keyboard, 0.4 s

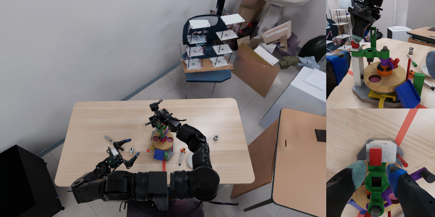R -58 1038 538, -17 93 32, 91 2 42, 27. L -178 1002 370, 81 -19 55, 56 -1 -83, 83. Camera 1224, -2 86 52, 100 2 0

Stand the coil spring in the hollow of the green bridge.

R> d2 r9 s3
